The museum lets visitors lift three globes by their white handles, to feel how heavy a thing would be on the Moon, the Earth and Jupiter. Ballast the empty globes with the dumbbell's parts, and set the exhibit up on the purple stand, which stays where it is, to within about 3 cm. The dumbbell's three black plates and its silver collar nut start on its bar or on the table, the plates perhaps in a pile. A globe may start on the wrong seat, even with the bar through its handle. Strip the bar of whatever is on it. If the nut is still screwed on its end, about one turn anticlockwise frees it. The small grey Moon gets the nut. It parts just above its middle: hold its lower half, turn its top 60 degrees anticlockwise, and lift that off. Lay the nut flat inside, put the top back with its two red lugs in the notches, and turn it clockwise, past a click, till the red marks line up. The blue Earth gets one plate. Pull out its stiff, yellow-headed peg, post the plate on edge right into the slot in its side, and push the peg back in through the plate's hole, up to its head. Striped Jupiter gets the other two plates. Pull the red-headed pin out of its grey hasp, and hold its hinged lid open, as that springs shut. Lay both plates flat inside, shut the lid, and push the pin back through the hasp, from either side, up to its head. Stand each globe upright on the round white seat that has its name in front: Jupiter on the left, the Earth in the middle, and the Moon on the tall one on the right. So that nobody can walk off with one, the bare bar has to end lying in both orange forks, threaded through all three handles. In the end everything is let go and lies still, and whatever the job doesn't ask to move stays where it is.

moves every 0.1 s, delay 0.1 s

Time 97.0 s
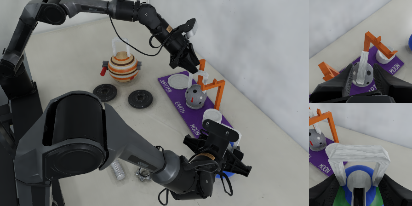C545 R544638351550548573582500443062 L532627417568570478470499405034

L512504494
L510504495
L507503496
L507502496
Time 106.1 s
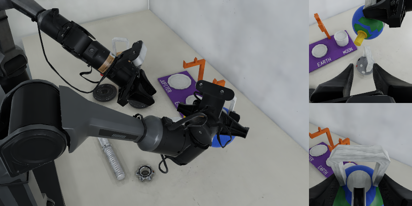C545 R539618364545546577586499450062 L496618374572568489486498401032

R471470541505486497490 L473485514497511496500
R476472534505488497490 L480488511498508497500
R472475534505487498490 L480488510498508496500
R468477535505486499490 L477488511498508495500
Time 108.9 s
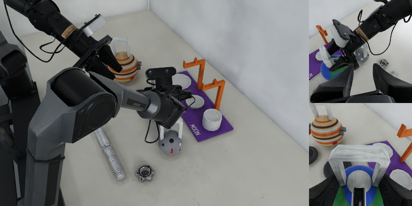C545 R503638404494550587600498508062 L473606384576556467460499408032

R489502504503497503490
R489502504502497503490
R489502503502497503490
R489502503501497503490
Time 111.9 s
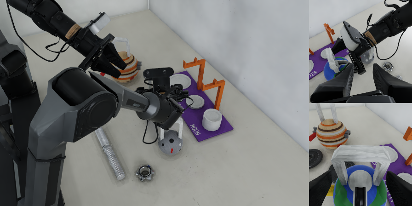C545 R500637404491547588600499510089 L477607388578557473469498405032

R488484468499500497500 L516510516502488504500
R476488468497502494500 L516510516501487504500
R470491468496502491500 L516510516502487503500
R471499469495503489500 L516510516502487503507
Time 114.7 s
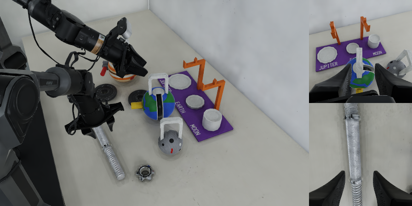C545 R457652373507599511589489543046 L491615402579561507510499400039

R494502500490496504500
R497503498494499502500
R499503498497500500500
R499503499
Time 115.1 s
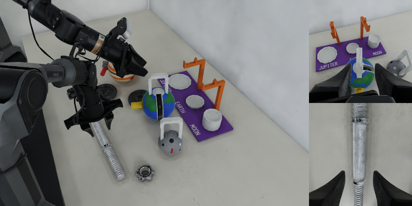C545 R456652374503600504588495547046 L491615402579561507510499400039

R499503500
R499503500
R500502500
hold
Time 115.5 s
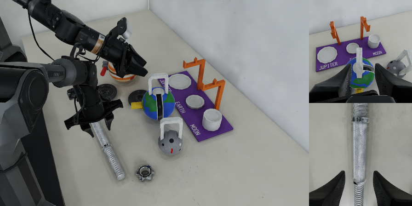C545 R456652373503600503588496547046 L491615402579561507510499400039

hold
hold
R503487494505501502500 L497508505497503502500
R505473488511503503500 L495515510494507503500
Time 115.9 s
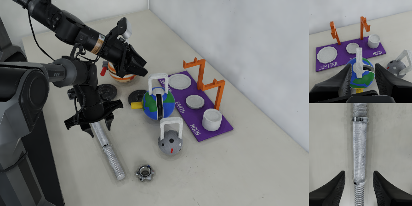C545 R456652373503600503589496546046 L491615402579561507509499400039

R506465485514504504500 L493519513492509504500
R508462486516505504500 L491521511490509503500
R511461488518505504500 L490520508490509500500
R510466491516504504500 L491517505492508499500
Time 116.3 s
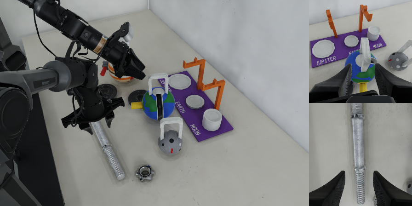C545 R458641368500599516591494541046 L488623406575566496502492400039

R515466498517505504500 L491518504493506497500
R520466504517505504500 L491519503494505495500
R521469505516505504500 L491519502494503495500
R526473511516505505500 L490521500497501493500
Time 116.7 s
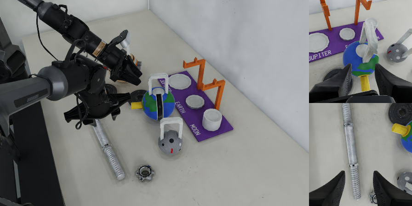C545 R464631367497595533594492533046 L485631408575565486494485401039

R530475515516505505500 L489525499499498493500
R532477517516505505500 L489526500500497493500
R534484519515504506540 L488526499502495493461
R536491521514504507540 L487524497503494492461
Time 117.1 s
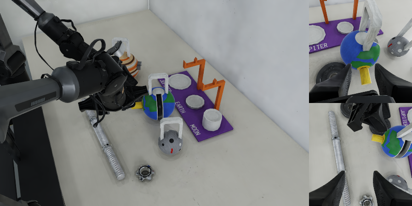C545 R475623372494586550597493525061 L480641406578560485494483402024

R538494522514504507528 L486524496505493492476
R526495516511503504509 L491515501504493494500
R525498517511503504500 L489515501506492494500
R529502521513503504500 L486517499507491493500
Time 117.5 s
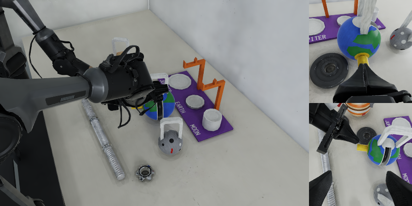C545 R485622378490579560598497520089 L477647403582556492498488401000

R536504525515504505500 L482522497509489493500
R527502518512503503500 L486515502507491495500
R522505522511503502500 L494508505506492495500
R520510528511503501500 L500505506505494496500
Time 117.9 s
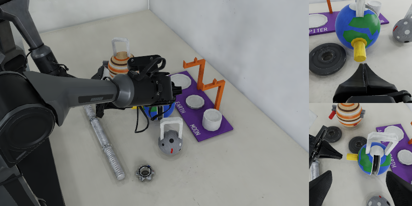C545 R492625384487571569598501517089 L472654400585553501505494400000

R523516534513505501500 L502506504506494496500
R519511525510504500500 L503502504504495496500
R514512526508504499500 L502498504503497496500
R510514531507503499500 L502496505502498497500
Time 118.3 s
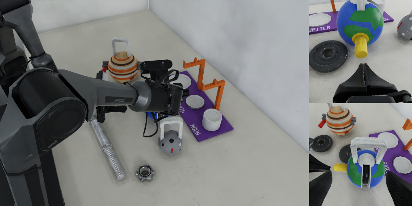C545 R498631392489564576599502513089 L472657400586551507509498400000

R508515531506503499500 L502496505501498497500
R506515528505503499500 L501496505501498498500
R504512524503502498500 L501496505501498498500
R504508518502502498500 L501497504
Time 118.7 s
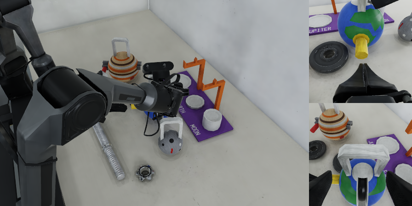C545 R499638403490559580599502512089 L472656401586550508510498401000

R503503510 L501498503
R504499504 L500499502
R504498502
R504498501
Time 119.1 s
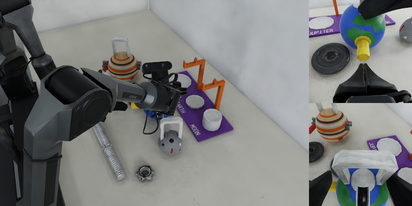C545 R499639405490559580599502512089 L473655401587549509511499401000

R504498501501501498460
R504498501501501498460
R503498501501501499460
R501499500500500500460
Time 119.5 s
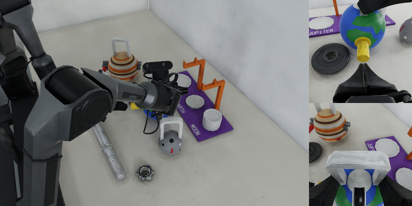C545 R500639405491559580599500511062 L473655401587549509511499401000

R501499500500500500460
R500499500500500500460
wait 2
L505500501
L510500502
L509500501
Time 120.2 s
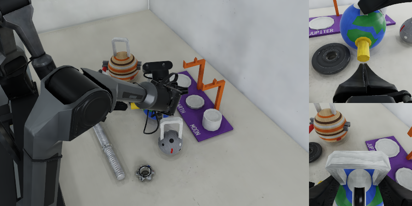C545 R500639405491559580599500511062 L473655402587549509511499401000

L510500499
L511501497
L511502496
L511502496
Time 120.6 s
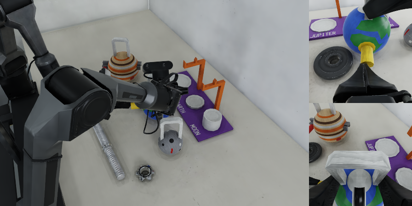C545 R500639405491559580599501510062 L476655404587549511513499401000

L512501496
L514500497
L513498497
R497500501 L511498496
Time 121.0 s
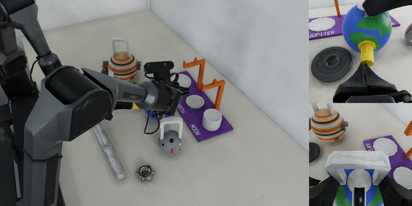C545 R501639405493559580600500509062 L477656404586550510512499401000

R496499501 L509497496
R496500501 L508497497
R496500501 L508497497
R496500501 L508497497
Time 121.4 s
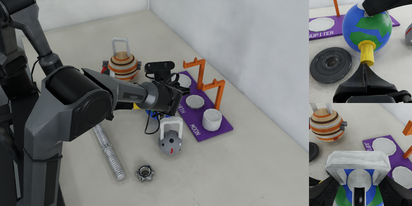C545 R502639405493559580600499509062 L478656403586550510512499401000

R496500501 L507497497
R495500501 L505497498
R494500501 L504497498
R494500501 L503496498
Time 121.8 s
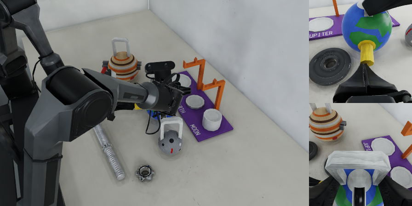C545 R502639405494559580600498509062 L479657403586551509511499401000

R495500501 L503497498
R495500501 L503497498
R495500501 L503497498
R495500501 L503497498
R495500501 L503497498
R495500501 L503497498
R496500501 L503496498
R496500501 L503497498
R496500501 L503497498
R496500501 L503496498
R496500501 L503497498
R496500501 L503497498
R497500501 L503496498
R497500500 L503496498
R496500501 L503497498
R496500501 L503497498
R497500500500500501529 L489495496
R497500500500500501529 L475493494
R498500500500500500522 L475486497496504500500
R512503496499503496500 L479481502491506503500
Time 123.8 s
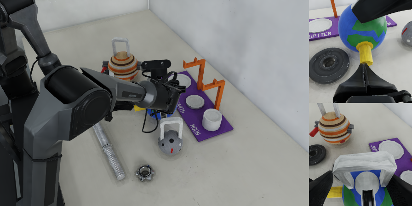C545 R495638407485557581599504515089 L475654401587549507509499400000

R521504494499505494500 L491476505487509506500
R522503494499506495500 L499475504486512509500
R521492479499505495500 L505475504488512511500
R516480464499504497500 L510474503491511512500
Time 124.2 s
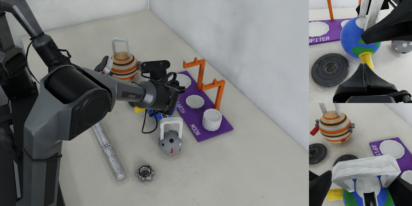C545 R499638404490559580599502511089 L477644404584553491500484401000

R507478456497500498500 L510474502495508510500
R497483455494496499500 L508477501498505509500
R492489457493494500500 L506479501499503508500
R483492460490494499500 L505479499501500507540
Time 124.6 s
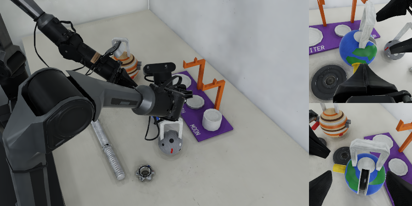C545 R501631390491562578599499512089 L483635405579559482494479402000

R476492463489495497500 L505478499503499506540
R471492466488495496500 L504477497504498505528
R479495477492496497500 L500486497502498504508
R476497480491497497500 L500486497504495503500
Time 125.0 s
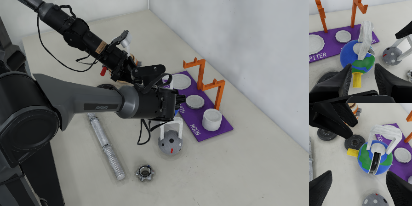C545 R493628379490571570599497517089 L488627406576563485495482402039

R470497480489497496500 L501484495506494502500
R465496477487496495500 L503478495508492501500
R464498477486496493500 L504477496509491498500
R464501478486496493500 L503479496510489498500
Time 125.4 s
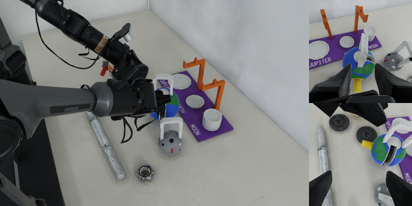C545 R482626372490579560597495523089 L490620404577563495501490400039

R465503481486497493500 L503481496510489497500
R465508484486496492460 L500491498507492499500
R465513488485495492460 L496500499504495501500
R473513492487496493472 L494506500501497502500
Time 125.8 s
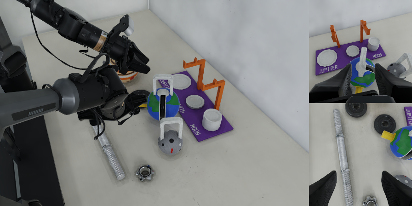C545 R469628367491588547595494530064 L493614403580559506508498400039

R478519497487496493491 L494507499
R478524501486495492500 L495506499
R484522503488496493500 L494507499
R489527509487496494500 L495506499
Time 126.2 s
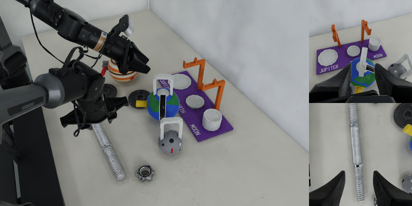C545 R459634365494595531592493538046 L492614403580559507510498400039

R494529514487497494500 L496506500
R496527516488497494500 L497505501
R499523516490498495500 L498503501
R501519515492498496500
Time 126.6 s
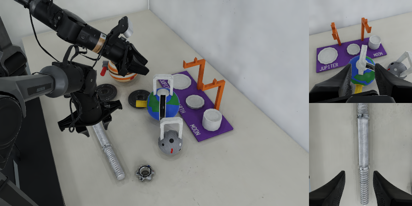C545 R455644368498599514590495543046 L491615403579561507510498401039

R501516513494498496500
R501513511495498497500
R502510510496499497500
R502508509496499498500
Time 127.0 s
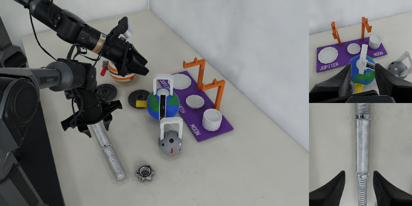C545 R455649371501600508589496545046 L491615403579561507510498401039

R501508508496499498500
R501508507496499498500
R501508507496499497500
R502506506497499498500
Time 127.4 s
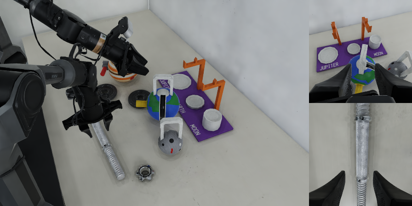C545 R455651372501600504589497546046 L491615403579561507510498401039

R502504505
R502502504
R502501503
R502501503
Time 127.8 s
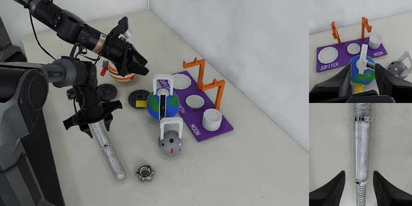C545 R455652373502600502589497546046 L491615403579561507510498401039

R502501503
R502501503
hold
hold
hold
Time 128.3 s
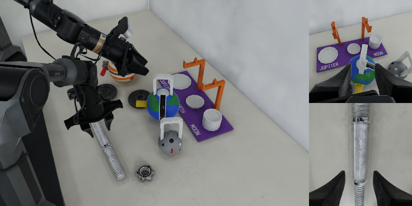C545 R455653374503600502588497547046 L491615403579561507510498401039

hold
L512508501500506500500
L521514503500511500500
L525515503500513499500
L524513500499510499500
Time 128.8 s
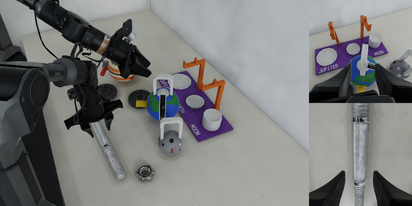C545 R455653374503600502588497547046 L494619404579562504504500400039

L522507498499507498500
L520504497499506497500
L518503497498505497500
L515501498498503497500
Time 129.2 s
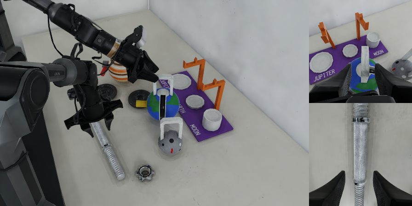C545 R455653374503600502588497547046 L500624404578562498496501400039

L513500498498502498500
L512499498
L513499498
L513499498
